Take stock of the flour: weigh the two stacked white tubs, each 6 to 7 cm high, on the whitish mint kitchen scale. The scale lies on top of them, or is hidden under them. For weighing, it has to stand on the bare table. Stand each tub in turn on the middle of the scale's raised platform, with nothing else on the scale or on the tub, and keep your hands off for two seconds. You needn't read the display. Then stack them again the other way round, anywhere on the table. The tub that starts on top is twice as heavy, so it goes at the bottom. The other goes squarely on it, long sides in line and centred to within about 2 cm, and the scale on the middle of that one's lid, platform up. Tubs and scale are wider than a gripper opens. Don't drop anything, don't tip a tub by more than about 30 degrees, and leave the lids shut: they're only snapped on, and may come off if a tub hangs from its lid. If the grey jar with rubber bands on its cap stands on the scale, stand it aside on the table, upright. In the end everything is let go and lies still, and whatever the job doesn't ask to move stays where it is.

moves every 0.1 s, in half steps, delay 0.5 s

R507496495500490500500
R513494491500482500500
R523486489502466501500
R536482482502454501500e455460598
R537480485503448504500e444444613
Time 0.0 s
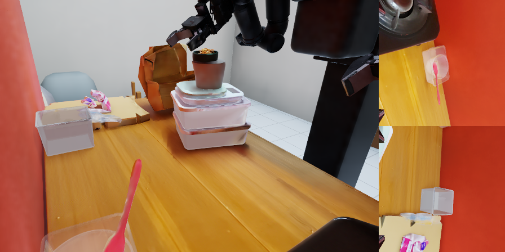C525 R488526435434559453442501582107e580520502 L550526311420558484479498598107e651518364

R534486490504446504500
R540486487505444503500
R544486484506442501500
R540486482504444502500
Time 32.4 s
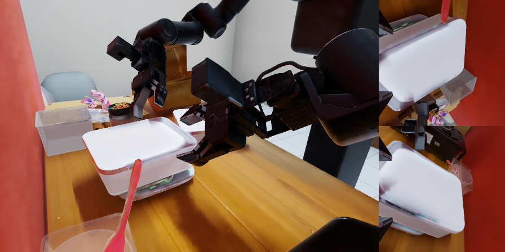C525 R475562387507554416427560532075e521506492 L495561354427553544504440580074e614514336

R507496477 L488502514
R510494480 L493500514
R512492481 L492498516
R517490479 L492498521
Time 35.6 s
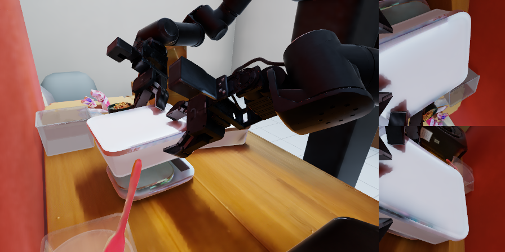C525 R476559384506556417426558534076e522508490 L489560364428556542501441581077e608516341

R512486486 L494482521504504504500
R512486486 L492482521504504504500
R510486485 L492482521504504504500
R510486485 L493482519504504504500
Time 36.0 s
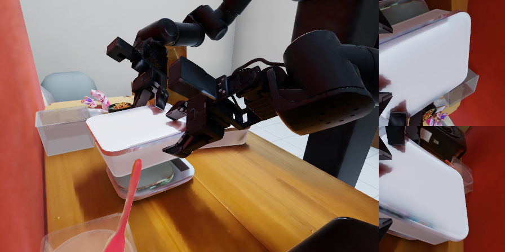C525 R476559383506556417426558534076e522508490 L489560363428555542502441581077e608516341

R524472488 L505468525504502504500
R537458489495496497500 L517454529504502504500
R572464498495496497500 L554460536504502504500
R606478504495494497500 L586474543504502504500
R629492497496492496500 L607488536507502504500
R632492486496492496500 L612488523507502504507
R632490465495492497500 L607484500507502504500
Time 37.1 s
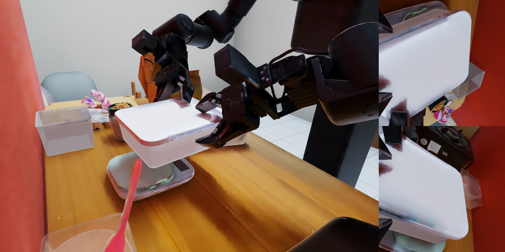C525 R498555385507556418425558533077e532512498 L511556366427556539499442581077e630516341

R625510451494492495500 L601514481
R624518462496492496500 L603520496505500503500
R622518467496492496500 L599522498e576454531
R614518470496494496500 L591524501504500500500
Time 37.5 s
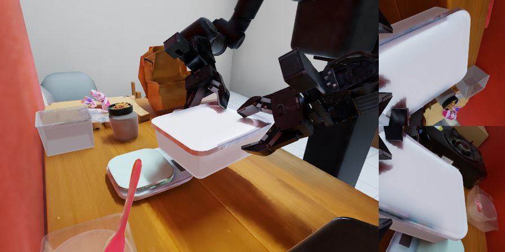C525 R517556375508556418424557531077e542518495 L532556356426555539499441581077e651508341

R608518472496494496500 L582522501
R600522474496494496500 L573524501505500503500
R595528476496494494500 L566528502505500503500
R564526483496494494500 L538528505
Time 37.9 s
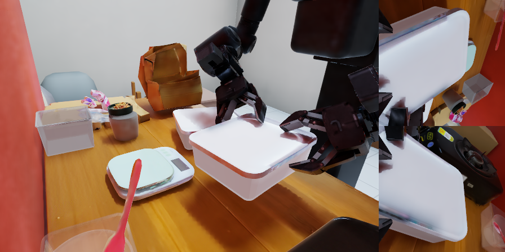C525 R538562368511556418423557529077e552522491 L552561350425555537498442581077e667498342

R538524490496496496500e497500496 L513526509504500504500
R520520492e489500499 L496520513504502504500
R515520496 L490518515504502504500
R512508495 L486504515504502506500
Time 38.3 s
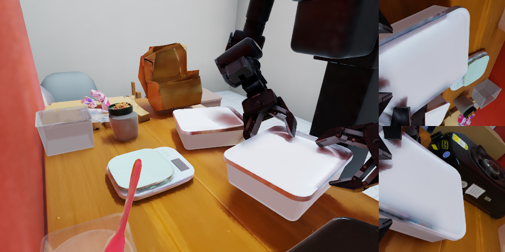C525 R554570364512556418423558527077e559523490 L570570347425556536496442581077e676492347

R513502496 L487496516504502504500
R508502506 L501498507505504503500
R500504518 L508498497505504503500
R495502527 L515496492
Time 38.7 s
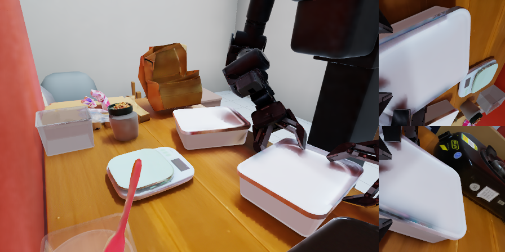C525 R556575364513554417423559526077e560524490 L571575346425555536495441581077e676492349

R489500530 L519494485e508492506
R487490534e485490530 L525486481e514484507
R489480535e485490535 L527476482
R495458527 L521450495
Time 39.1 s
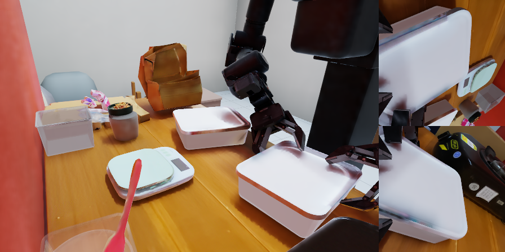C525 R557574364514553416424560525076e559523491 L572575346424553538497440580076e676493349

R503438517 L516432504498500499514
R504442511 L511438505
R502458510 L509454504498502499495
R498482508 L505478503500500500488
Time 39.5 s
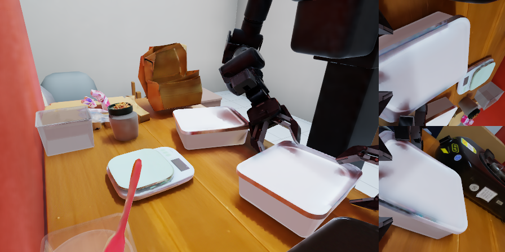C525 R555571370515552416424560524075e558522496 L576572343424553538498439579075e679490349

R496498504 L503494499500500500490
R496506504
R497506505
R496506504
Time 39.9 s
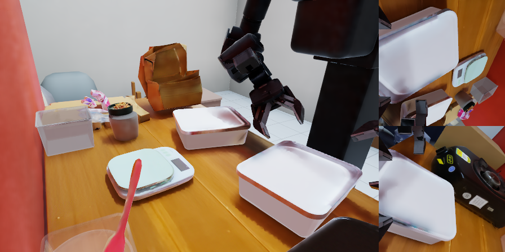C525 R557559372515553416424560524075e557521499 L578560344424553538498439580084e683483350

R496506504
R496506504
R498504504
hold
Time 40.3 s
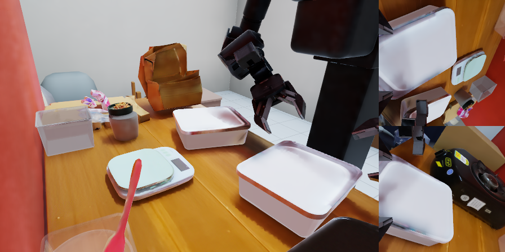C525 R557558372515553416424560524075e557521500 L578559344424553538497439580074e684482350

hold
hold
R491498522500502500500 L488498519500504500500
R483496543500506500500 L478494536500508500500
R472492573500512500500 L459488564499512502500
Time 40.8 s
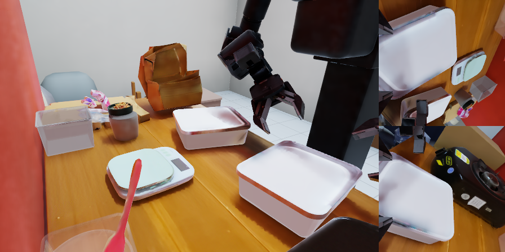C525 R556559372515553417424560525075e557520502 L578559344424553538498439580074e683482350

R469488594501516498500 L446486580499516502500
R461490613501518498500 L435484597501520503500
R460492621500520500500 L429482601501522503500
R461500626503520499508e530416605 L427486606501522503500
R466504626504518497500e531410594 L425490605501522503500e435578496
R464514625503520499500 L424500607501522503500e424586509
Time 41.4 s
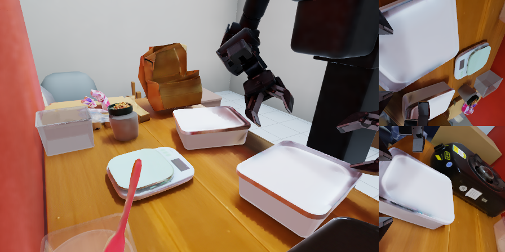C525 R549557388507553415426560532075e559512516 L571558357428554544504440580074e679486347

R466526626503520499500 L418506605500520504500
R471532624504518497500 L422512602500520504500
R470534622504518496500 L423512600502520505500
R478528597504514497500 L437508580501516503500
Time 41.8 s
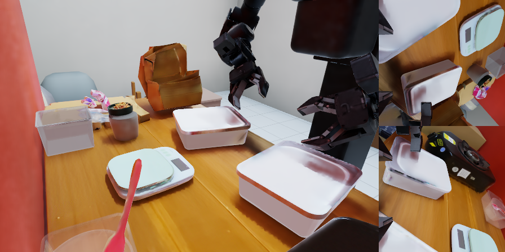C525 R541555409496553415431560541073e562499533 L560558375436555554514439578074e670496344

R486522573504510497500e521464515 L452504561501512503500
R495512538501506498500e519484507 L473500531501506503500
R497504514 L490498511
hold
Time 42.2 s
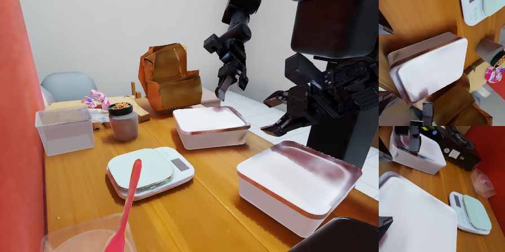C525 R532559433484552416437560550073e565483545 L545561396443554562525440576074e655510347

hold
hold
hold
hold
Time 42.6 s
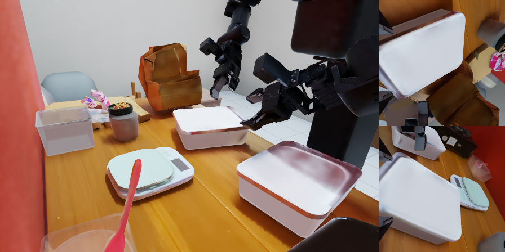C525 R530562442480554418440560553073e566477548 L540562403446553565529439574074e646516349

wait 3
R493516496 L491516500
R484532492 L484532501
R474548489 L475546501
R467554486 L468554502
R468550479 L466552505
R471542474 L469544509
R480526472 L477526515
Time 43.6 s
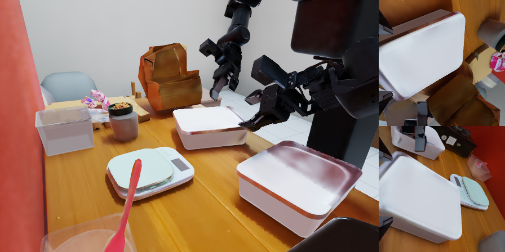C525 R529565442480553418440560553073e567480547 L538565403446553565530439574074e644517350

R489512472 L483512521
R498504477 L487502521
R502502479 L492500516
R504500482 L496498513
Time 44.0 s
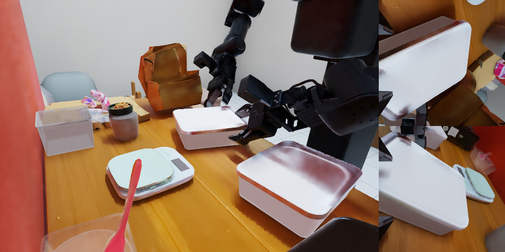C525 R524575439480553418440560553073e567489542 L532575404446553565530439574074e638519352

R505498485 L498498513
R505496485 L500496513
R508496484 L500494518
R508494484 L502492519
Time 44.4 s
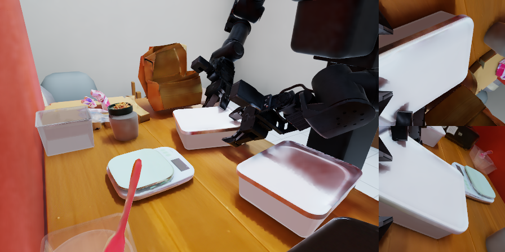C525 R523577434480553418440560553073e567494539 L529576408446553565530439574074e635521355

R509492487 L504492518
R510488489 L504488518
R510484489 L504484518
R506478487 L504476515
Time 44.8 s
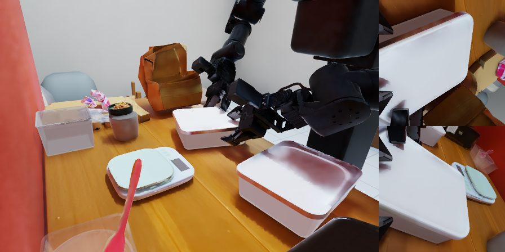C525 R523577433479554419440559555074e568495538 L528577409445554564529441575075e634521356

R504474484 L500470513
R500460482 L496458509
R499448479 L494448508
R496440476e496488507 L489438504505502503500
